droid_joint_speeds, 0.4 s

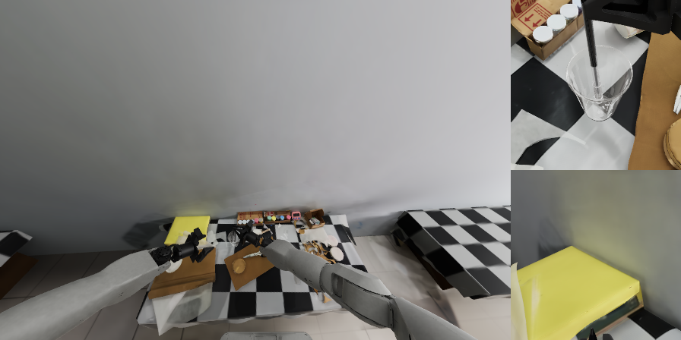R joints -33 -12 78 50 -61 31 24, 578 178 177, 48 88 1, 85 -46 -25, 7. L joints 18 72 -63 -99 50 -3 13, 474 299 229, 54 -61 -58, -75 -66 -1, 79. Torso joints -378. Base. Camera 156 60 973, 77 0 -64, 0 -100 0

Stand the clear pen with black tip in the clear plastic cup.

[0.04, 0.11, -0.05, -0.22, 0.00, 0.06, 0.12, 0.99, 0.00, 0.00, 0.00, 0.00, 0.00, 0.00, 0.00, 0.11, 0.000, 0.000, 0.000, 0.000]
